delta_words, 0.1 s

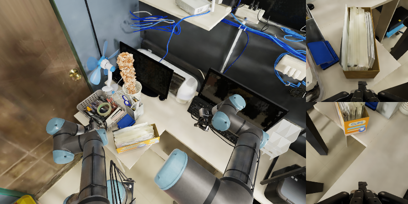R 281 919 468, -39 92 8, 2 -7 100, 0. L -264 939 380, 48 86 14, 29 0 -96, 0. Camera 1086, 2 82 57, 100 -2 0

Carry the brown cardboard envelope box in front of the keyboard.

R left 117 down 11 away 23 tipnear 3 ccw 12 tipleft 4 L right 0 tipaway 0
